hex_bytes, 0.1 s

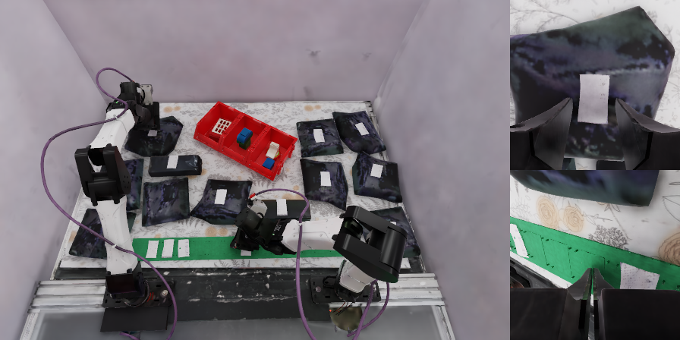R -68 894 269, -54 77 32, 82 57 1, 0. L -394 841 704, -3 80 60, 100 1 4, 48. Camera 912, 0 85 52, 100 0 0

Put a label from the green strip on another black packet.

800800800800800800FFF8208197857EF7EA7ED79B
